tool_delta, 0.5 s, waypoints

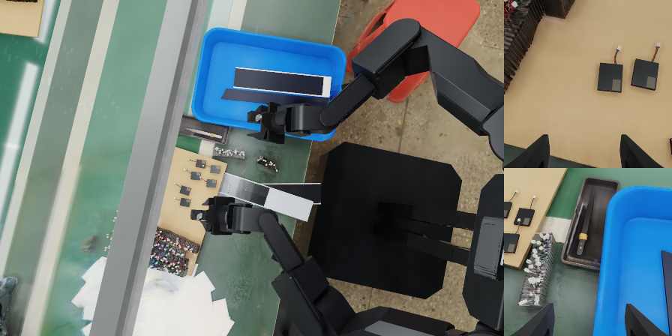R -4 1004 171, -74 67 2, 4 1 100, 45. L -138 1056 -69, -68 73 3, 8 3 100, 44. Camera 1133, 0 100 6, 100 0 0

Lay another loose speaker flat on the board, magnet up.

R500500500500500500501 L394504414503546493501
